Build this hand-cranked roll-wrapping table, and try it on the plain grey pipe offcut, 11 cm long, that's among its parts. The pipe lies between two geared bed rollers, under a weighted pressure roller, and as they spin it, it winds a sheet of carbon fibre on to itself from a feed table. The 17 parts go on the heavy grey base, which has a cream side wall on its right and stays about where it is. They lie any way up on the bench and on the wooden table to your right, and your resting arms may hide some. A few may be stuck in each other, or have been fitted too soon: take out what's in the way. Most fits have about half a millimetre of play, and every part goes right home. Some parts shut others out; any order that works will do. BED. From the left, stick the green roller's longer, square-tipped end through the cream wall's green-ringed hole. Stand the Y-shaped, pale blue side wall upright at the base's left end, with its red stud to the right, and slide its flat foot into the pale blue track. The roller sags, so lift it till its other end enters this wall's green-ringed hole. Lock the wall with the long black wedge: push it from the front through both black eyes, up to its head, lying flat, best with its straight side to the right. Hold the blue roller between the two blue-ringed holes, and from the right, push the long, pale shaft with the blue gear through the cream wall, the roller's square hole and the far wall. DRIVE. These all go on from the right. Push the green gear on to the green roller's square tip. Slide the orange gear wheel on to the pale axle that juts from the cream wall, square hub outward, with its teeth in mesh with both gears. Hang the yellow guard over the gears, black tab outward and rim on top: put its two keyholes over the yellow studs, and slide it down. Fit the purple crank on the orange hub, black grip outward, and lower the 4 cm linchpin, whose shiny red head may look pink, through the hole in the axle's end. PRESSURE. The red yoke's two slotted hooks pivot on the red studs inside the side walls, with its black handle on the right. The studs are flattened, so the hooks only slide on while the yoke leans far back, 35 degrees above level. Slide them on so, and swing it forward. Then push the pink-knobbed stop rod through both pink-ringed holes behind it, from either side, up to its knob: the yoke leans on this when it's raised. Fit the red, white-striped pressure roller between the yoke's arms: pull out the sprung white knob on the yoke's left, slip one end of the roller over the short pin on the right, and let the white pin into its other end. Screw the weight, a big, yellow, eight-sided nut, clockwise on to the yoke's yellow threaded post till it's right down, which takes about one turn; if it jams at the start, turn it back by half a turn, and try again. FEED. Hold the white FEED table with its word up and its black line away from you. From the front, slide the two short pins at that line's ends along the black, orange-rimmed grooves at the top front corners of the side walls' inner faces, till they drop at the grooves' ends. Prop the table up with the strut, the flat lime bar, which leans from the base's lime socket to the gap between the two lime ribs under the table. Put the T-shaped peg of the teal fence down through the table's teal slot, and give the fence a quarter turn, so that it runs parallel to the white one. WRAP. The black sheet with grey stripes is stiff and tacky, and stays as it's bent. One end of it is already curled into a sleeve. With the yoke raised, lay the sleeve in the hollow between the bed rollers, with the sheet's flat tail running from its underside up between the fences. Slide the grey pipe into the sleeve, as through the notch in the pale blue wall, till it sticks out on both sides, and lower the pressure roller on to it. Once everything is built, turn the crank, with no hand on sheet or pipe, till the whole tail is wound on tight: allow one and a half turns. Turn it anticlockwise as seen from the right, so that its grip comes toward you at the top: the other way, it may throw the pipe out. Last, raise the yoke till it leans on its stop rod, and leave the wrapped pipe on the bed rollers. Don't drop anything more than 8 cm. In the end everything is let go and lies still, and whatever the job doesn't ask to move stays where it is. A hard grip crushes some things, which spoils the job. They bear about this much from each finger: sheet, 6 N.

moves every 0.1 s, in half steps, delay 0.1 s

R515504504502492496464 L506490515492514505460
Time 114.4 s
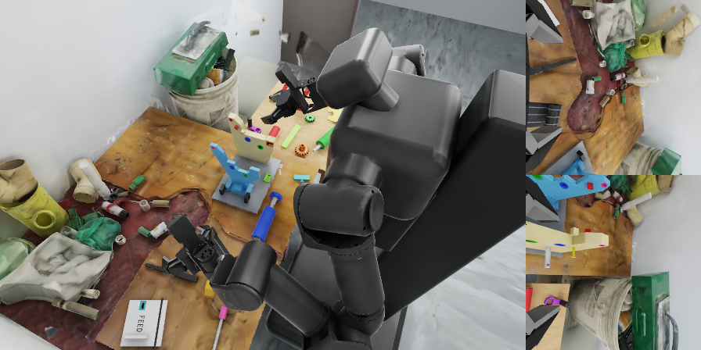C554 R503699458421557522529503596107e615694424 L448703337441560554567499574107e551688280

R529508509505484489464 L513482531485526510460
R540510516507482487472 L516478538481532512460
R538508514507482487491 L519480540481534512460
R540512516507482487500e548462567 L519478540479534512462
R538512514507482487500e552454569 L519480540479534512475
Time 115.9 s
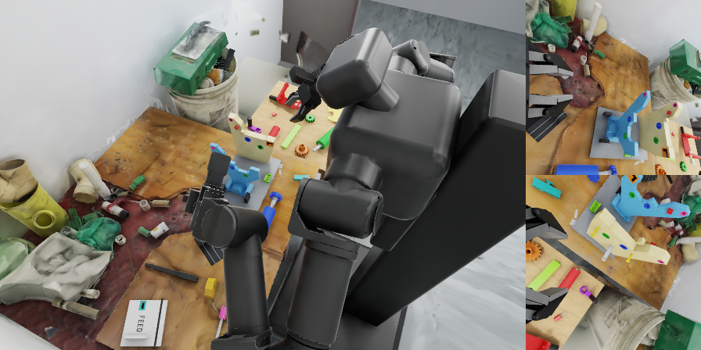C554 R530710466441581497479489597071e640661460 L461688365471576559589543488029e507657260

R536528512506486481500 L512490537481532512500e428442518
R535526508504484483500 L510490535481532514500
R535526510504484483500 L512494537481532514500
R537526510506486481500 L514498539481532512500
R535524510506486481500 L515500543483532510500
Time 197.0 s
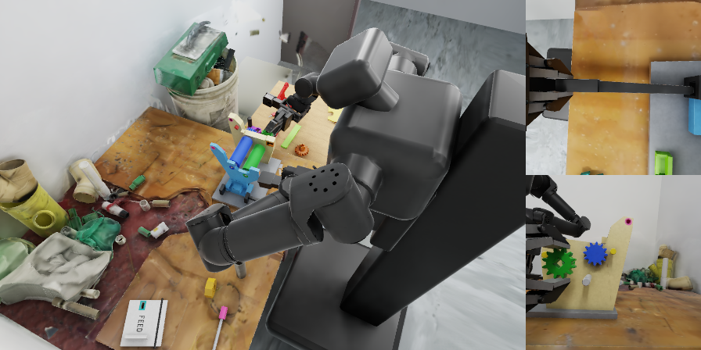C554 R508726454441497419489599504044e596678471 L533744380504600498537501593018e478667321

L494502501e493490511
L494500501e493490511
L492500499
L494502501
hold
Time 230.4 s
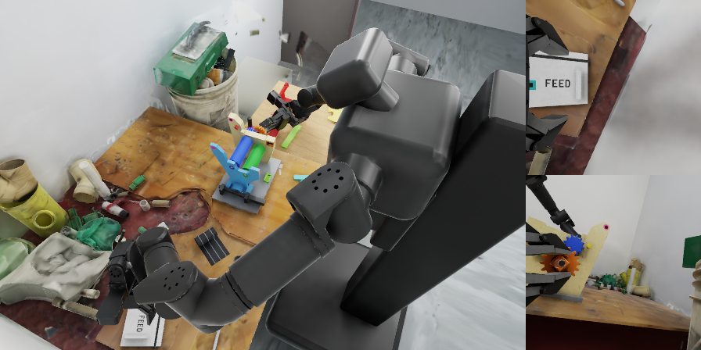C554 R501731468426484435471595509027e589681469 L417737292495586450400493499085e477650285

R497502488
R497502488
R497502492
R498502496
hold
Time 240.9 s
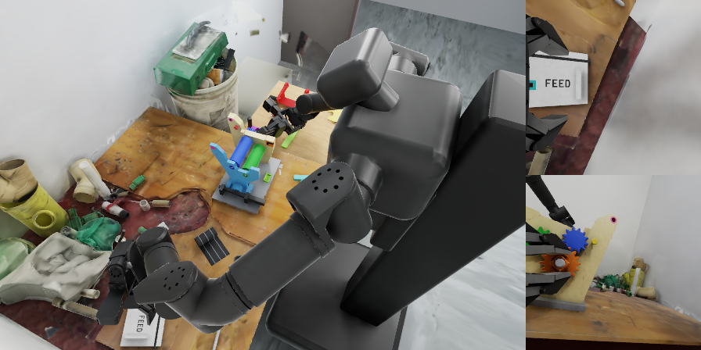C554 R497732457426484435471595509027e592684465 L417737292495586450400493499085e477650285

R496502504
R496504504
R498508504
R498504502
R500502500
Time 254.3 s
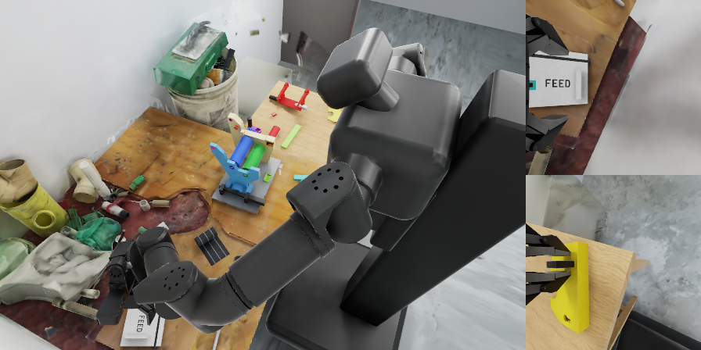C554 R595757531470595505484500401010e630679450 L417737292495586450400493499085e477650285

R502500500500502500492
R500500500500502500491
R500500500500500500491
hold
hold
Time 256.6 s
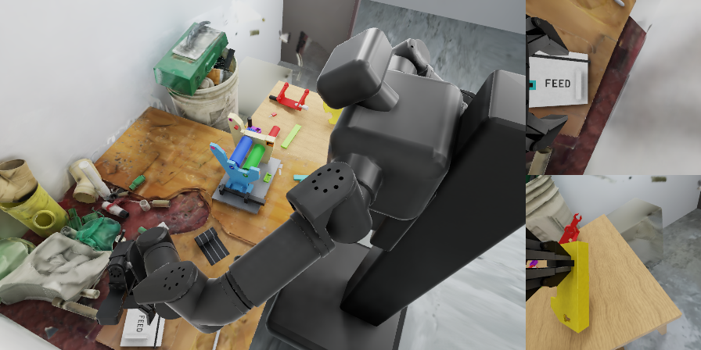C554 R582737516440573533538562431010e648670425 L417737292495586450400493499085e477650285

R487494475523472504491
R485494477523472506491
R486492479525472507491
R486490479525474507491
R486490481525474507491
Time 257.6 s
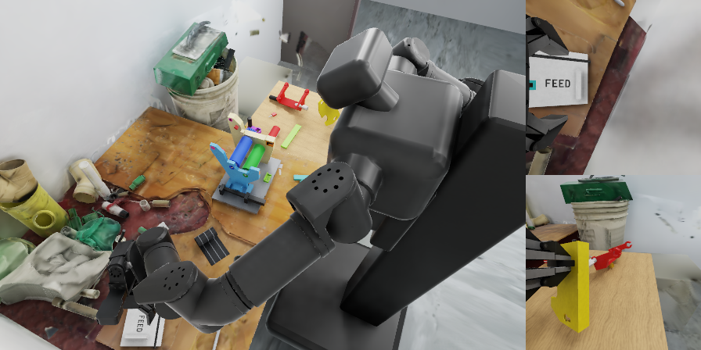C554 R573731506417549525549587492010e652664429 L417737292495586450400493499085e477650285

R480486484525472507491
R478486484525472509491
R476486483525472509491
R476488483525474507491
R474486481525472507491
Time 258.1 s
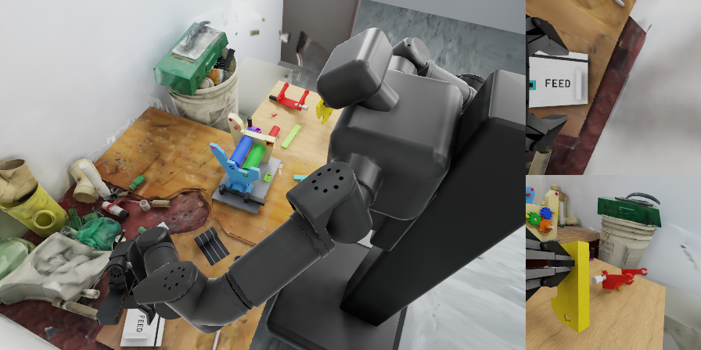C554 R568728502409538514540588524010e651663433 L417737292495586450400493499085e477650285

R473486479523472509491
R471486479523472509491
R471486477525472509491
R469482475525470509491
R469482473523470509491
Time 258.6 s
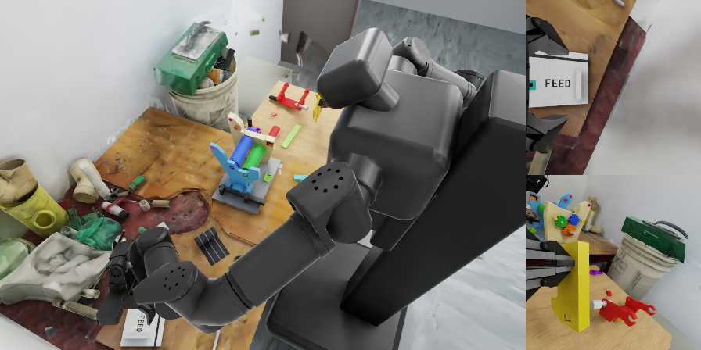C554 R562725496405529496523582552010e651663437 L417737292495586450400493499085e477650285

R465482474523470509491
R463482472523470509491
R458480466523470509491
R456480465521470510491e488510515
R451476459519468510491e486512518
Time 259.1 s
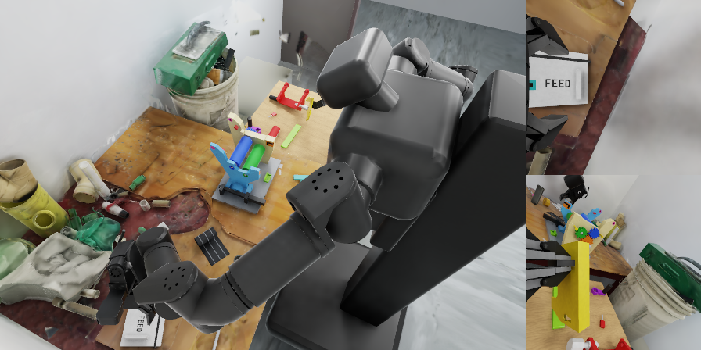C554 R553721488406525476500570571010e649663443 L417737292495586450400493499085e477650285

R447474458519468510491
R445472456521468510491
R447474454519466510491
R447476456519466510491
R449480459521468510491
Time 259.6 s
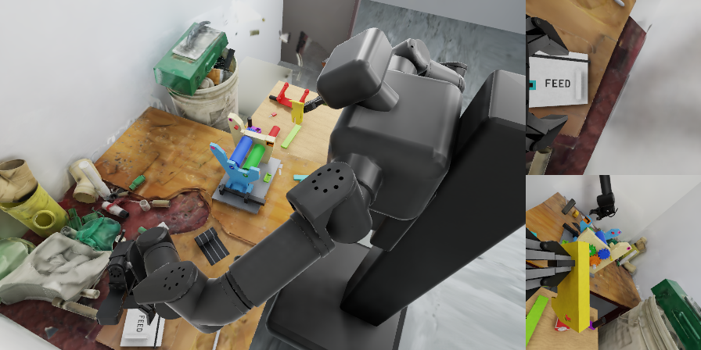C554 R540715477415524454473555579010e644665450 L417737292495586450400493499085e477650285

R454484465519468510491
R456488469519466510491
R459494476521466510491
R461496478521468510491
R464498482521470510491
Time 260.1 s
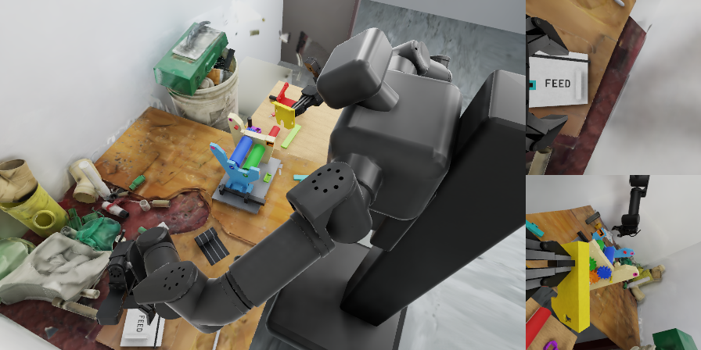C554 R530713469429529435446537575010e636666460 L417737292495586450400493499085e477650285

R466500482519468510491
R466502484519468510491
R466502486521468510491
R466502488521468510491
R466504488521468510491e446516522
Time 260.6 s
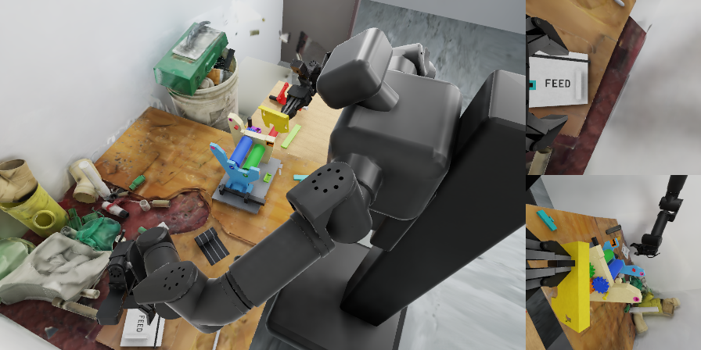C554 R522714464448537423423519561010e624668469 L417737292495586450400493499085e477650285

R468504487519472510491
R471500489515478510491
R477500493513482507491
R485500496506490503491
R488498497504490504491
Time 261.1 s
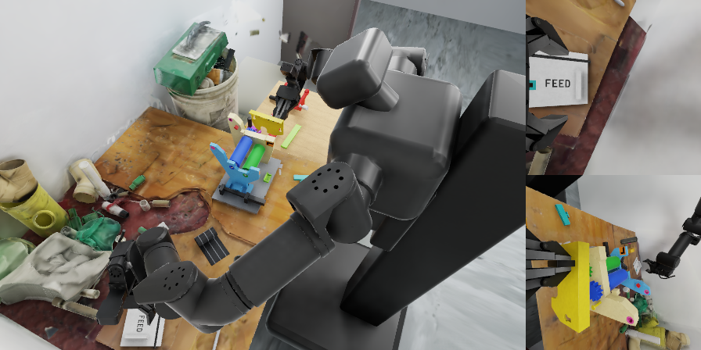C554 R517715462460545420412507547010e615671472 L417737292495586450400493499085e477650285

R489502495506488503491
R485500494509488505491
R485500494509488505491
R485500496509488505491
R490500497504492504491
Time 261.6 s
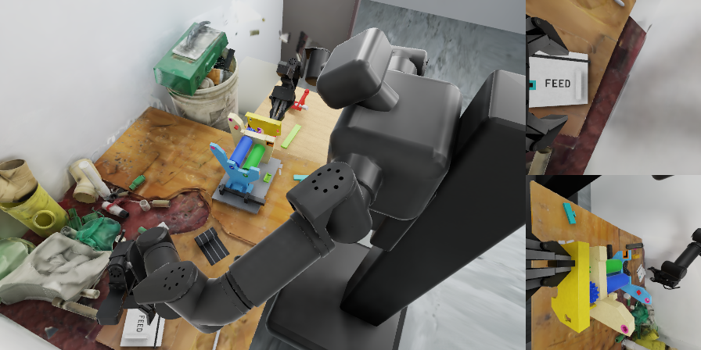C554 R514716461468549419407501538010e610672474 L417737292495586450400493499085e477650285

R496500498
hold
hold
hold
R492500485
R487500473
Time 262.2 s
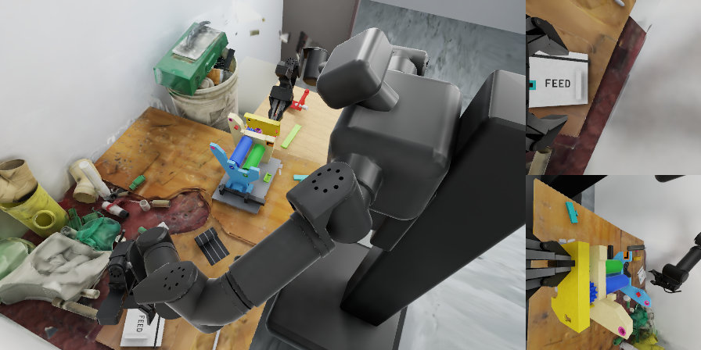C554 R513716460468550419407501537010e608673474 L417737292495586450400493499085e477650285

R489498477
R492498483
R492500485
R492500483
R492500485
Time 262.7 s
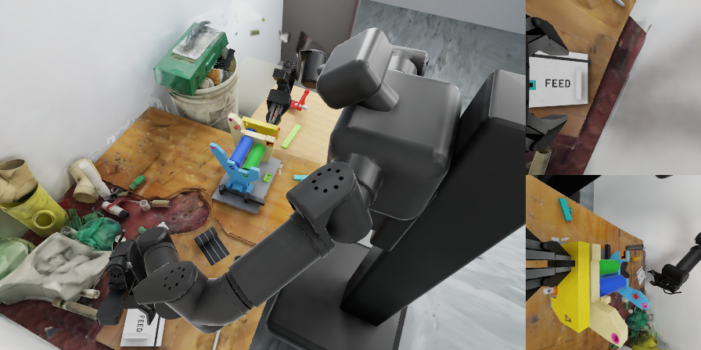C554 R511716455469549419407501537010e608673473 L417737292495586450400493499085e477650285

R495500491
R495498492
R493498491
R495498489
R495500489
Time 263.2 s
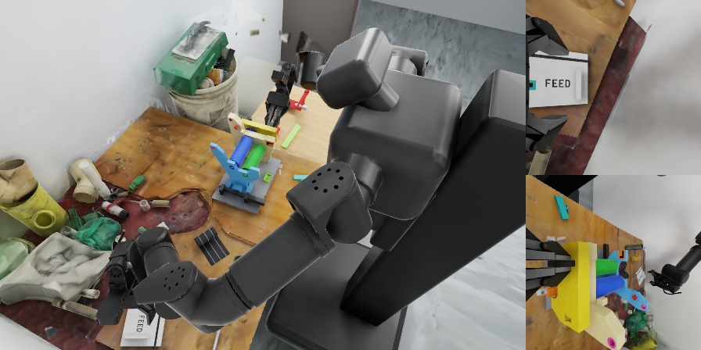C554 R510716453468550419407501537010e608674473 L417737292495586450400493499085e477650285

R497500492
hold
hold
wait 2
R498500496
R498500496
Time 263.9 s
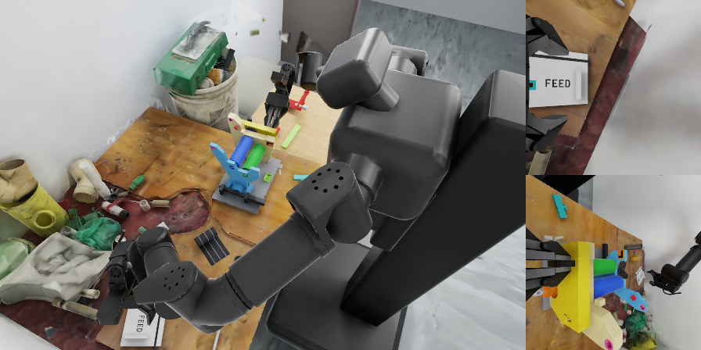C554 R510716452468549419407501537010e608674472 L417737292495586450400493499085e477650285

R498500496
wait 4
R500504500
R500510500
R500514502
R500510502
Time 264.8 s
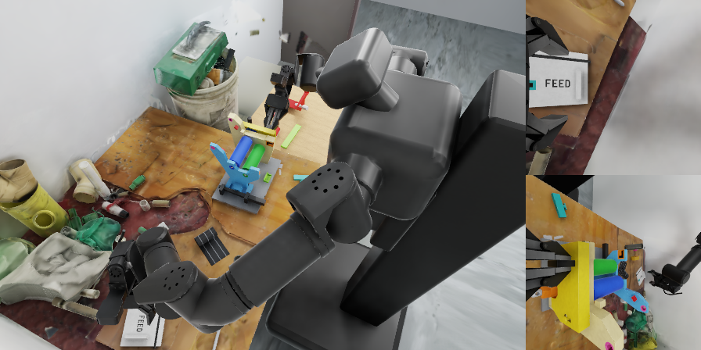C554 R509718451468549419407501537010e608675472 L417737292495586450400493499085e477650285

R500508502
R500508500
R500508500
R500506500
R502504502
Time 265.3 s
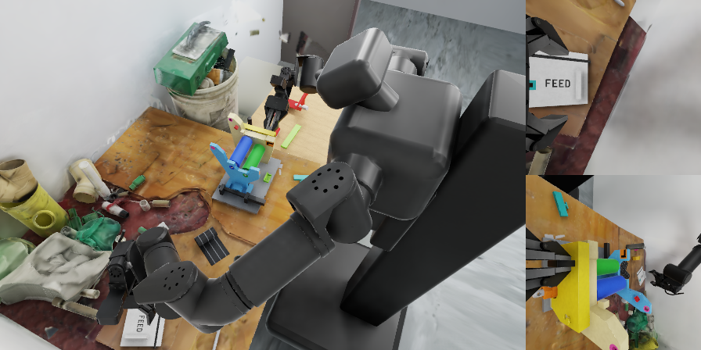C554 R509719451468549419407500536010e607676471 L417737292495586450400493499085e477650285

R502504502
R500504502
R500504502
R502504502
R502504502
R500504502
R500504502
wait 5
R502504502500500500514
R502504502500500500512
R500502500500500500509
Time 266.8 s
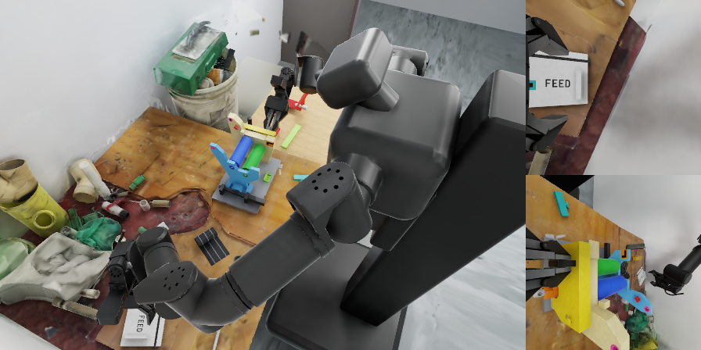C554 R509720452468549419407500537019e607675472 L417737292495586450400493499085e477650285

hold
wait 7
R509484525
R519470548500502500500
R521472558
R519484544498518496500
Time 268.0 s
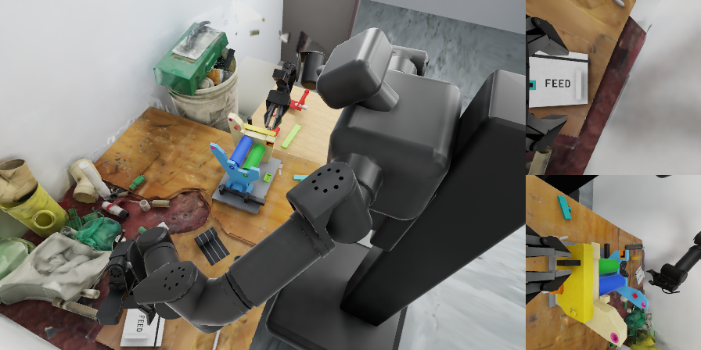C554 R512715458468549419407500537020e610673472 L417737292495586450400493499085e477650285

R518490536493534493500
R521500524493538491540
R520504516495536491540
R517506512495536491538
R517504512493538493519
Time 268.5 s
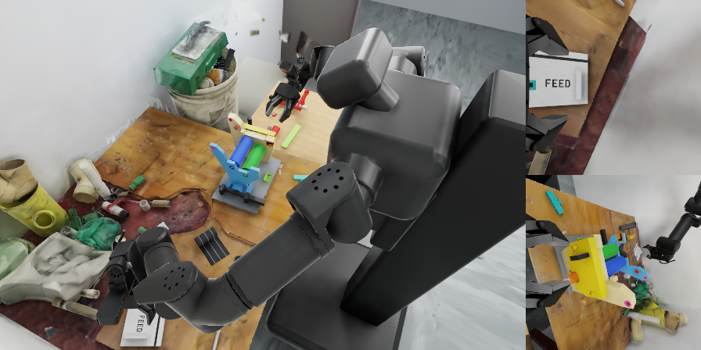C554 R514713465445547431424507565062e622669470 L417737292495586450400493499085e477650285

R517504510493538493508
R517506510493536491500
R513504511493536493500
R513506511493538493500
R513508511493538493500
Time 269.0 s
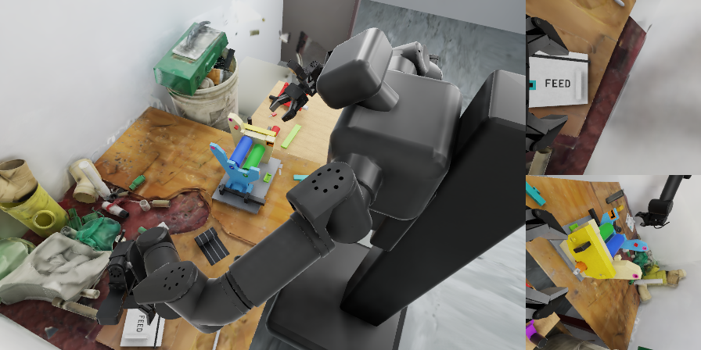C554 R517714468427547451452516586069e633669461 L417737292495586450400493499085e477650285

R511508513495538492500
R508512513497538490500
R506514513497536490500
R502518514497536492500
R500522516499538492500
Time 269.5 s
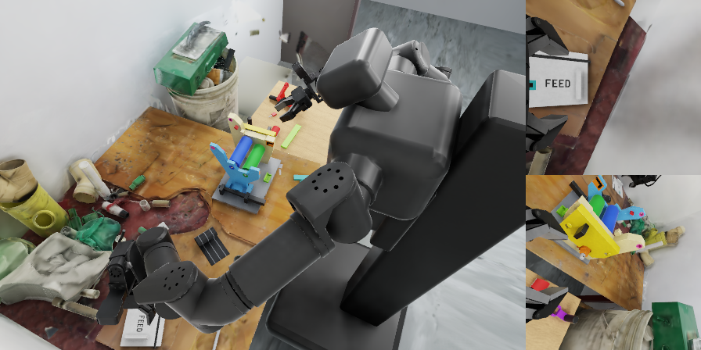C554 R518717473417552477486521597069e638672450 L417737292495586450400493499085e477650285

R494532519501536490500
R488538519501536488500
R478548521505534487500
R470554521507532487500
R470560523508534485500
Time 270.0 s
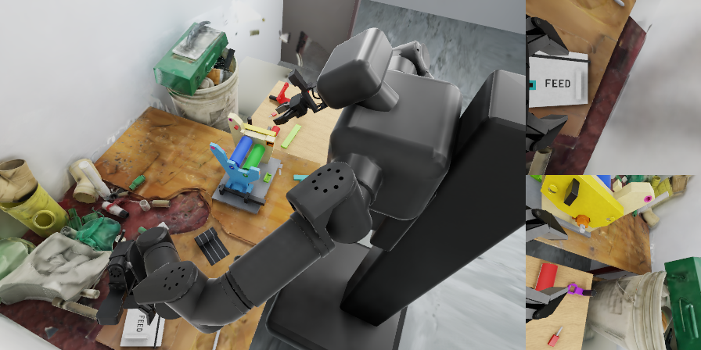C554 R514729479421561507521516596069e633681440 L417737292495586450400493499085e477650285

R471560525508534485500
R479534510503518492500
R481530510501516494500
R484540520505522489500
R483542512503520490500
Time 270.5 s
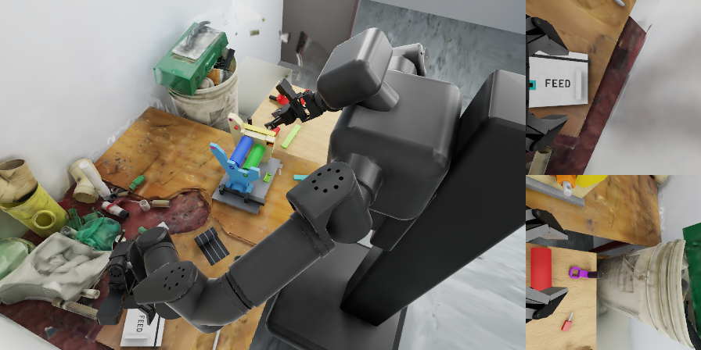C554 R509740485432568528544508589069e622689435 L417737292495586450400493499085e477650285

R489522505504510496500
R491518505502508496500
R493522511503510494500
R491522509504510496500e485504508
R494518505502508496500e491500513
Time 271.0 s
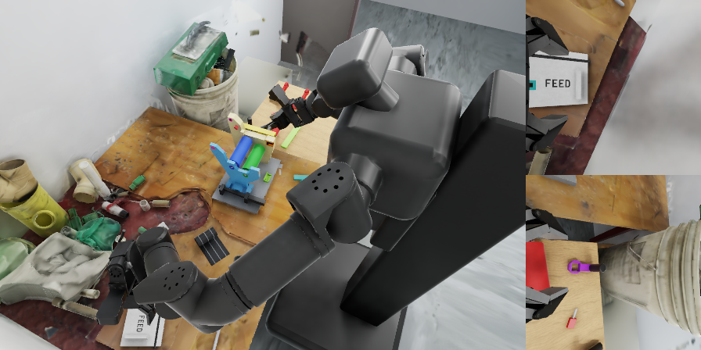C554 R506745487438569536553503585069e615693433 L417737292495586450400493499085e477650285

R497516506502506496500
R497514506502506496500
R496514504502506496500
R496514504502506496500
R498512504502506496500e496498517
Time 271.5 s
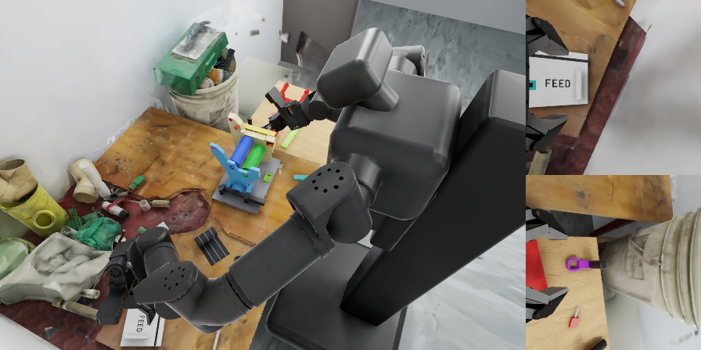C554 R505748488442570541558500582069e613694434 L417737292495586450400493499085e477650285

R500508502e502496518
R500504502
hold
hold
R502502504
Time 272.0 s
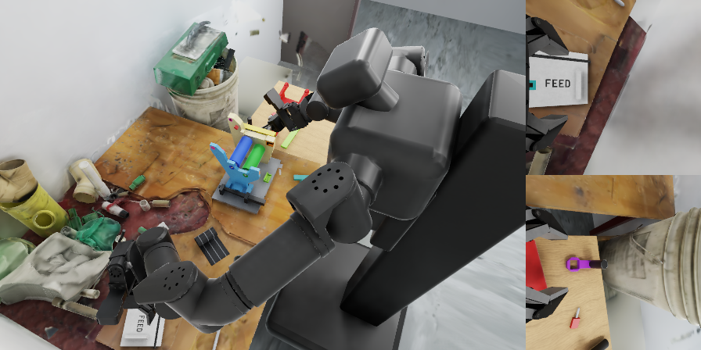C554 R505749489443571542559499581069e611694435 L417737292495586450400493499085e477650285

R502502504
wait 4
R489518511500500500485
R478532521500500500485
R476530517498498500490
R479522512
R481520512
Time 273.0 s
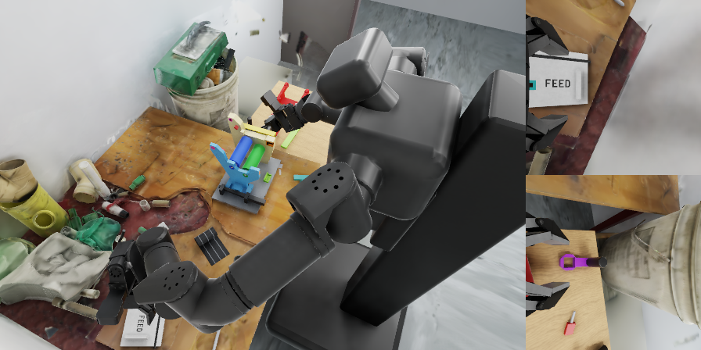C554 R501755492443571542559499581056e607694438 L417737292495586450400493499085e477650285

R483518508e486498522
R485514506e491496523
R491512507
R492508503
R492508501
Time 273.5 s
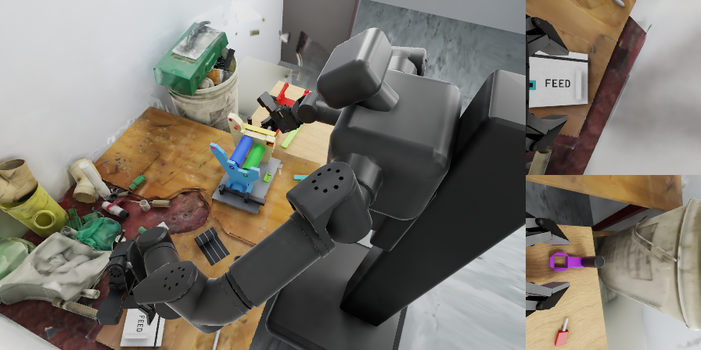C554 R499758494444571542559499581056e604694441 L417737292495586450400493499085e477650285

R490508503
R490510503
R490508503
R494504499
R496500496
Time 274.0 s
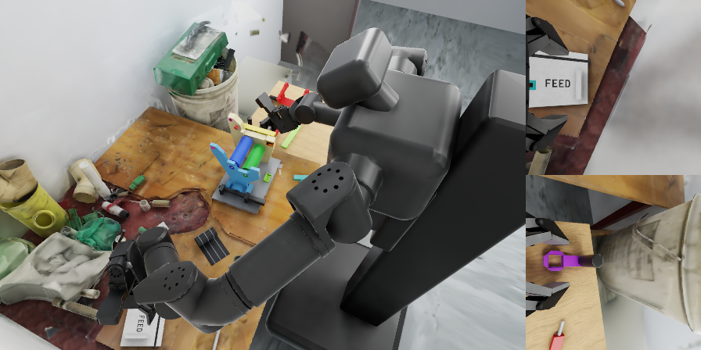C554 R497760496444571542559499581056e602694442 L417737292495586450400493499085e477650285

R497500494e503498508
R497500494e503498508
hold
hold
hold
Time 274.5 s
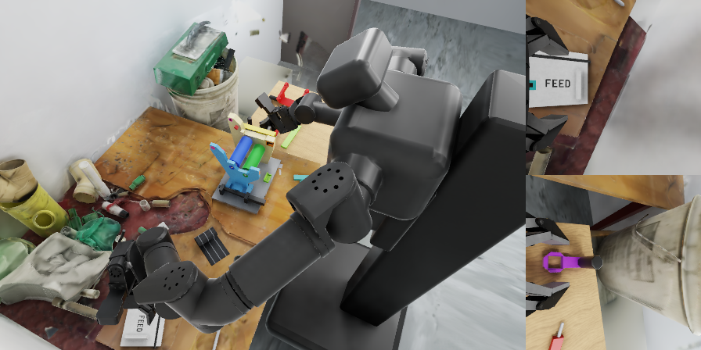C554 R497760495443571541559499581056e603694443 L417737292495586450400493499085e477650285

hold
R500500500500500500460
R500500500500500500460
R500500502500500500460
R500500502500500500472
R500500502500500500472
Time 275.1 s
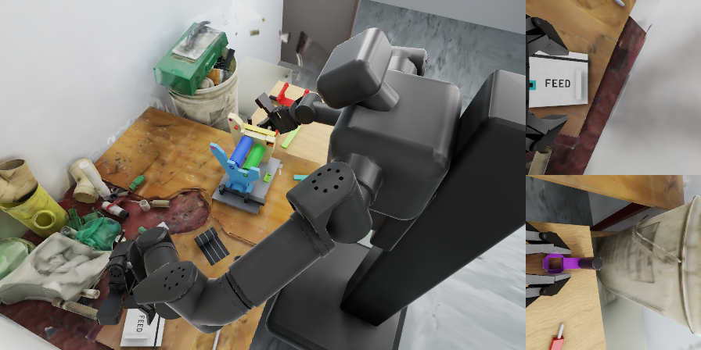C554 R497760495443571541558500581029e603694443 L417737292495586450400493499085e477650285

R500500500500500500472
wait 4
R500464498496502500490
R502428496490502501490
R498430496479504508490
R501458494469506510490
R503480488465506510490
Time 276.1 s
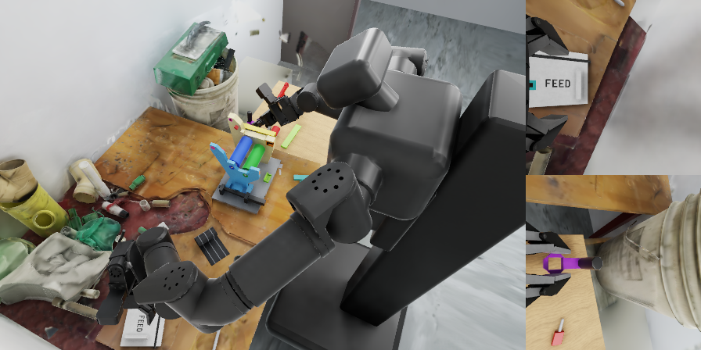C554 R497750493442576531560514578029e603694444 L417737292495586450400493499085e477650285

R499484490465506512490
R501490490465506510490
R501492490465506508490
R501490488465506510490e491498509
R500490486463508510490e493498511
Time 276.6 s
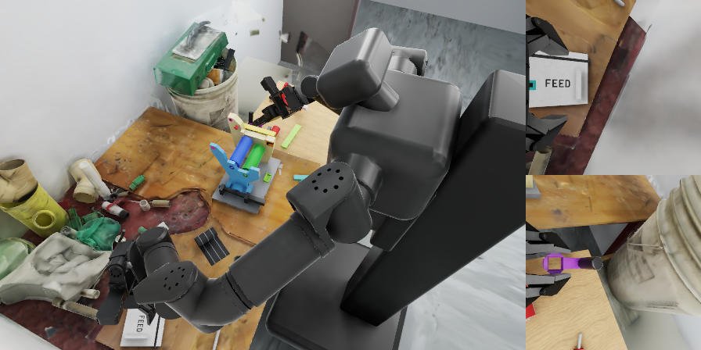C554 R497747488435576508561545566029e600694444 L417737292495586450400493499085e477650285

R509494487465506508490
R506490485465506508490
R504486479463506508490
R504484477463508508490
R505480475465508510490e509496509
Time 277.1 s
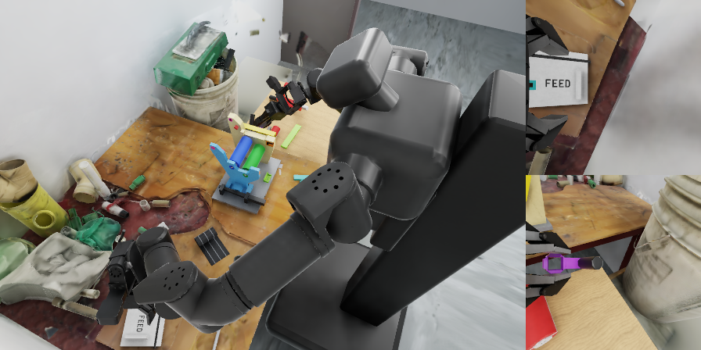C554 R498744483430570487560567543029e598694445 L417737292495586450400493499085e477650285

R505480471465508510490e522492514
R515488468464506504490
R512486464462504506490
R510480465463506508490e518496502
R508478467465506508490e527494503
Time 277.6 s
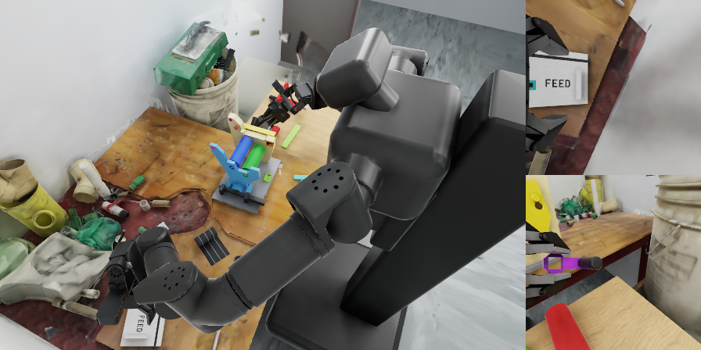C554 R499736475422555469554583514030e599694446 L417737292495586450400493499085e477650285

R513490468464504506490
R507490473465506508490
R502492482465504512490
R498496484465504514490e500492520
R497498494481502508490e504492518
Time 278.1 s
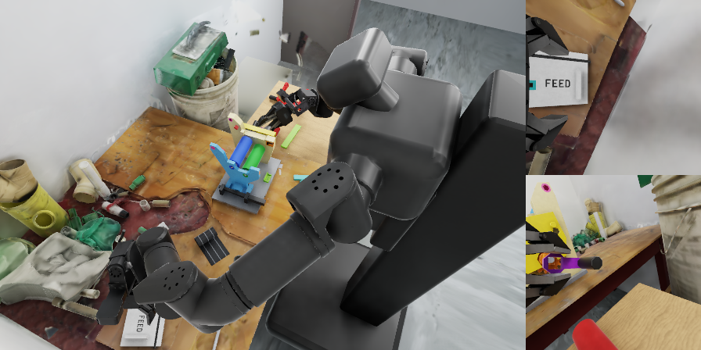C554 R500733469416535458545588483030e602693447 L417737292495586450400493499085e477650285

R502504498
hold
hold
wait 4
R494500487500502496490
R491498475499504494490
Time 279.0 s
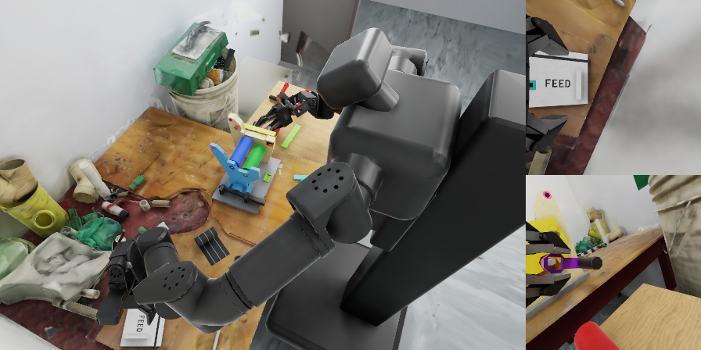C554 R500733468416535458546587482030e602692447 L417737292495586450400493499085e477650285

R490498469499502494490
R493500477499502494490
R496498486
R496500486e516496500
R496500486e518496502
